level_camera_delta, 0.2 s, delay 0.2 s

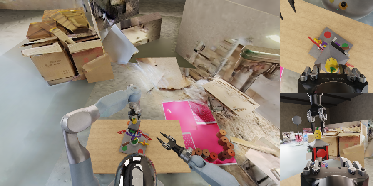R 167 976 467, -75 3 66, 66 5 75, 48. L -16 913 559, 3 100 0, -94 3 -34, 47. Camera 1676, 2 74 68, 100 -2 0

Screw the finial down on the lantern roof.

R500500500500500500499 L496500499499404501501
